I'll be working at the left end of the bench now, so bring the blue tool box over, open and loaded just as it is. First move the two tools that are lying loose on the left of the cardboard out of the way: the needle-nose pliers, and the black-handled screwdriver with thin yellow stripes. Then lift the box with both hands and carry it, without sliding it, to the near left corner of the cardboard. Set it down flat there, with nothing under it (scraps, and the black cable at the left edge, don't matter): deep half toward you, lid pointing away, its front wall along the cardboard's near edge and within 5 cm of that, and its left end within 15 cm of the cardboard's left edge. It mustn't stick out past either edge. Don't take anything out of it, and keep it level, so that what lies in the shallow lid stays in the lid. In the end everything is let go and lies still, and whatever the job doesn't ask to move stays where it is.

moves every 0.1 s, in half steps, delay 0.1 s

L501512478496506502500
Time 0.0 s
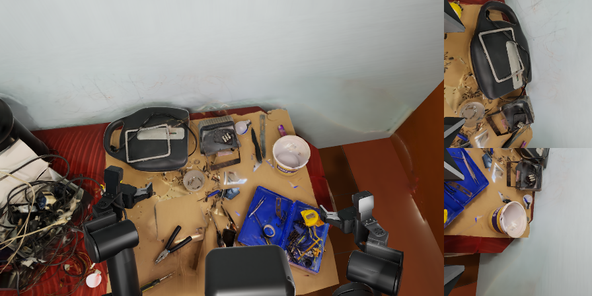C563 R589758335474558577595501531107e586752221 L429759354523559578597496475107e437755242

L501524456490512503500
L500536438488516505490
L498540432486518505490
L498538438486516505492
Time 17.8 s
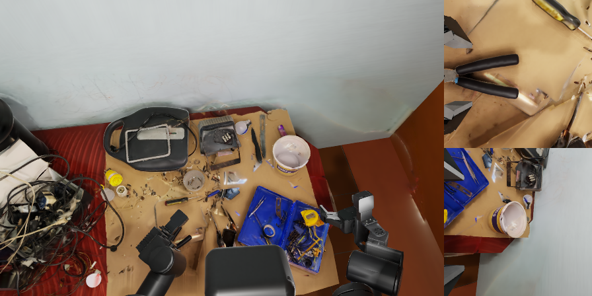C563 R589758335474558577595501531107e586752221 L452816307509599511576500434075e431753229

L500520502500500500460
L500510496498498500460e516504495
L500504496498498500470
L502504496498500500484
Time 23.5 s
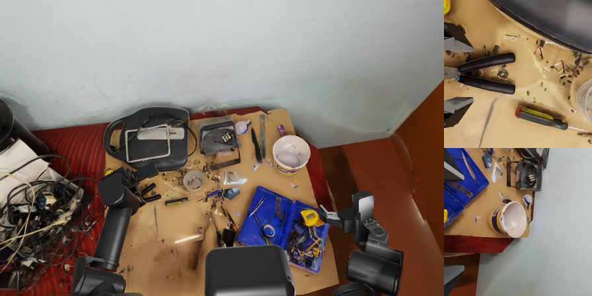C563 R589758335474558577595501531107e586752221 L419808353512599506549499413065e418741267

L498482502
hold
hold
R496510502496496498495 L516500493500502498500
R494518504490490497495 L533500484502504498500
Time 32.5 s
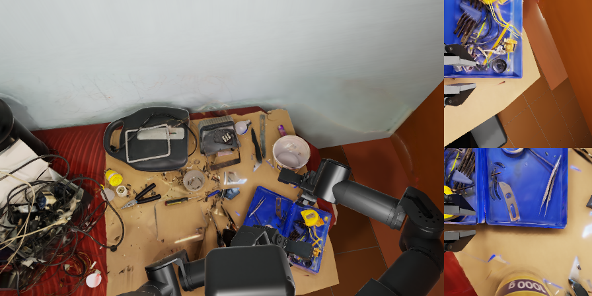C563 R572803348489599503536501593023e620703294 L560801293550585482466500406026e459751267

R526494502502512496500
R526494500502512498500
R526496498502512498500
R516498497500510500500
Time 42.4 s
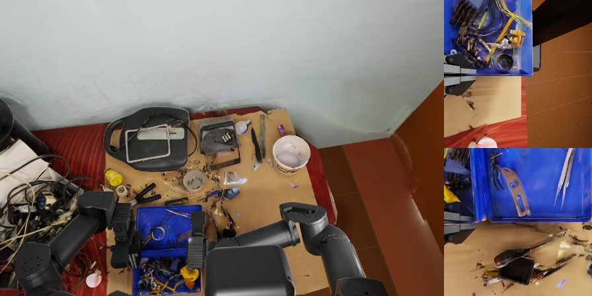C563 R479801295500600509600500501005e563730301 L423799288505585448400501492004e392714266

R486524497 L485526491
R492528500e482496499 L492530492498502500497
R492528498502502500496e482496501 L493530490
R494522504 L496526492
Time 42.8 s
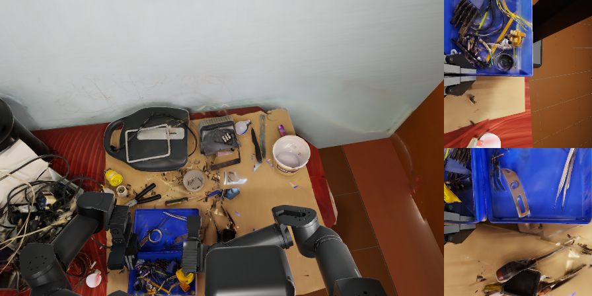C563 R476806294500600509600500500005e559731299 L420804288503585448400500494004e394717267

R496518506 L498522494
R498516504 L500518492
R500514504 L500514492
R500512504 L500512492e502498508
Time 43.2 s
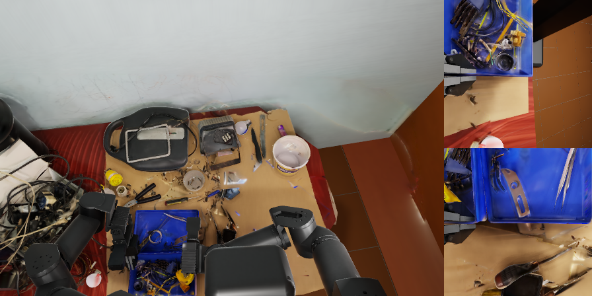C563 R475809293500600509600500500005e557731299 L419808288503585448400500494004e396719268

R498510506 L500512494e502496508
R496510508 L498510496
R498510508 L498512496
R500506506 L500508494
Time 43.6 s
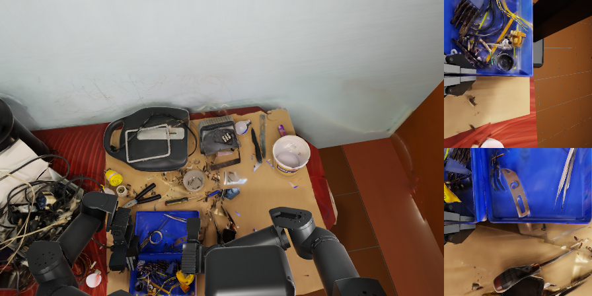C563 R475811293500600509600500500005e557732298 L419810288503585448400500493004e397719269

R500502504 L500504492
R500502506 L500502492
R500502506 L500502492
R500502506 L500502492
R500502506 L500502492
R500502504 L500502494
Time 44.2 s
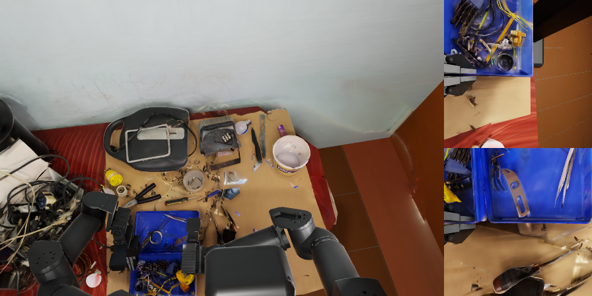C563 R475812294500600509600500500005e557732298 L419810288503585448400500493004e397719269

R500502504 L500502496
R500502504
hold
hold
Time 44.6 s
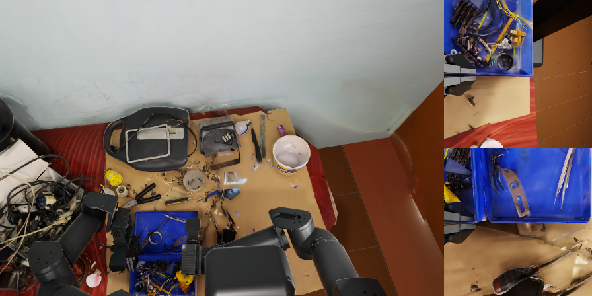C563 R475812294500600509600500500005e557732298 L419811287503585447400500493004e397719269

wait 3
R502500502500500500515 L502500498500500500516
R502500502500500500515 L502500500500500500516
R500500498500500500512 L500500502500500500513
R500498496 L498500502
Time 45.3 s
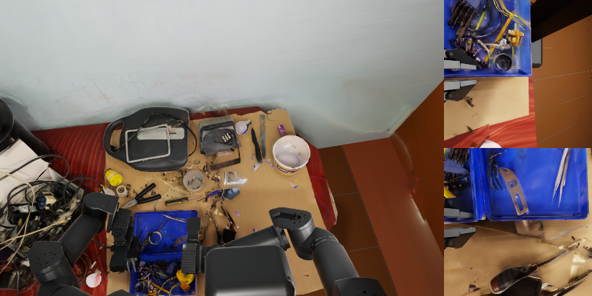C563 R475812295500599510600500499017e557732298 L420811287503585447400500494017e397719269

R500498496 L498498502
R500500496
R500500496
R500492496 L498490502
R500482496 L498480502
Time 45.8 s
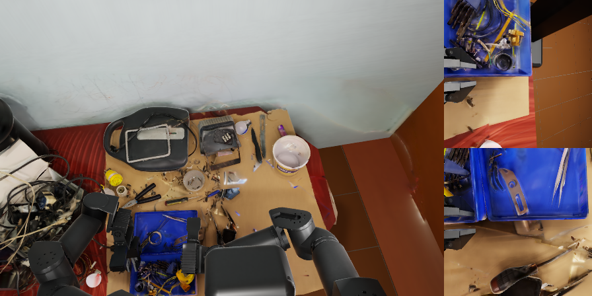C563 R475812294500599510600500499019e557732298 L420810287503585447400500494019e397719269

R500468500 L498466502
R500456502 L498456500
R498448502498500500507 L496450500502500500507
R498442502498500500507 L496448500502500500507
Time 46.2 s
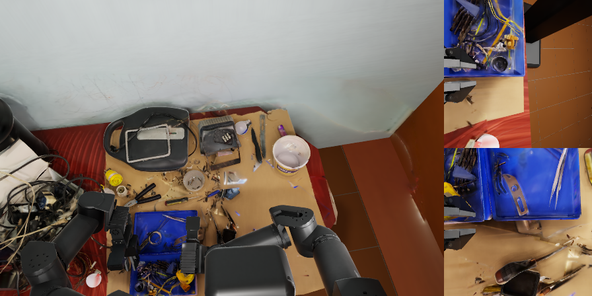C563 R475805294500599510600500500020e557730300 L420803287504585447400500493020e394715267

R498446502500500502513 L496450500500500500513
R498450502500500502510e496462528 L498452502500500500510
R500472500500500500507e493468522 L498472502502500502506
R498488506 L498490502
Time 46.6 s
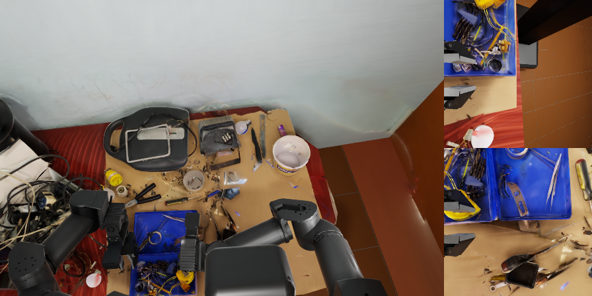C563 R475795294500600509600500499033e558726303 L420794287504585447400500493033e390710265

hold
hold
hold
hold
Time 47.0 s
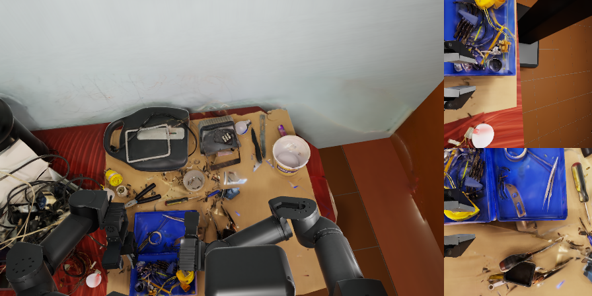C563 R475794294500600510600500500034e557724305 L419793287504585448400500493033e389709265

hold
hold
hold
hold
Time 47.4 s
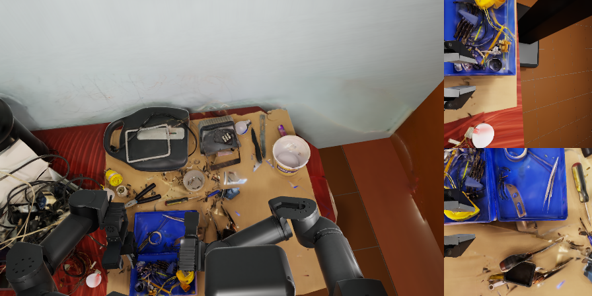C563 R475794294500600510600500500034e557724305 L419793287503585448400500493033e389709265

hold
hold
hold
hold
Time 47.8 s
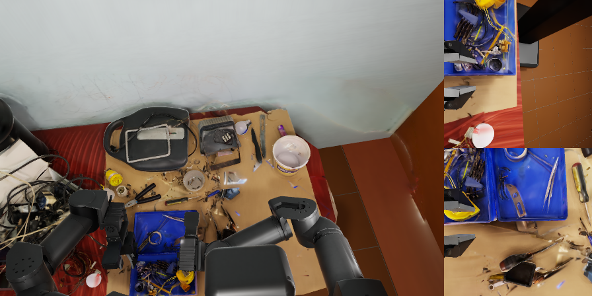C563 R475794294500600510600500500034e557724305 L419793287503585448400500493033e389709265

hold
hold
hold
hold
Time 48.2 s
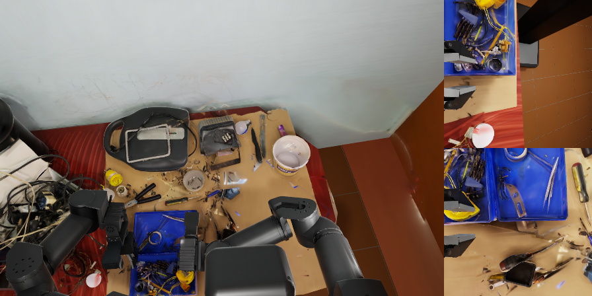C563 R475794294500600510600500500034e557724305 L419793287503585448400500493033e389709265

done
